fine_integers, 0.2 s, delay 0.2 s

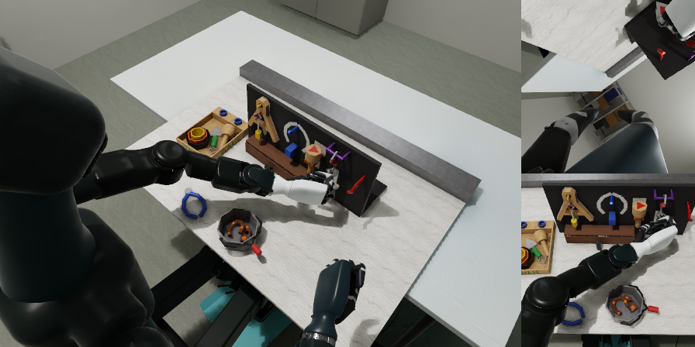R 380 -352 255, 89 -8 -46, 34 78 52, 22, tips -6 71 200, 0 112 197, -12 80 139, -35 88 135, -57 99 133. L 634 -134 122, 96 -1 -27, -1 -100 1, 17, tips -15 88 186, -7 159 172, 5 111 123, 28 117 119, 51 127 115. Camera 28 -422 942, 47 43 -77, 67 -74 0
37973,-35173,25504,7209,19294,3329,2225,-642,7093,19960,7,11162,19672,-1206,8016,13862,-3495,8842,13474,-5730,9926,13333,63404,-13369,12178,24924,-33,18939,1711,-1523,8819,18591,-689,15886,17222,486,11076,12315,2802,11719,11877,5125,12737,11501

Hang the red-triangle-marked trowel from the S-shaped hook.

38118,-35172,25844,7224,19240,3356,2534,-646,7127,19951,6,11142,19665,-1206,8016,13862,-3492,8844,13466,-5730,9926,13333,63558,-13407,11766,24895,-108,19141,0,-1526,8784,18581,-690,15945,17232,486,11076,12314,2802,11719,11877,5125,12737,11501
